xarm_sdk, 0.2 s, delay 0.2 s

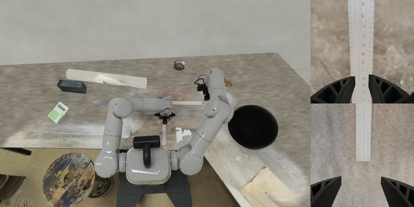R 481 -428 123, 0 0 -100, 100 -6 0, 50. L 362 -112 15, 8 0 -100, 6 100 1, 25. Camera -140 -47 1257, 46 0 -89, -4 -100 -2
right.set_servo_cartesian([481.0, -428.3, 123.4, 179.8, 0.0, 86.5])
right.set_gripper_position(475)
left.set_servo_cartesian([361.5, -111.8, 15.0, 179.5, 4.7, 176.7])
left.set_gripper_position(239)

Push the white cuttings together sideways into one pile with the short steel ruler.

right.set_servo_cartesian([481.1, -428.4, 123.5, 179.7, 0.0, 86.5])
right.set_gripper_position(473)
left.set_servo_cartesian([361.1, -105.1, 12.5, 179.9, 4.6, 176.9])
left.set_gripper_position(423)
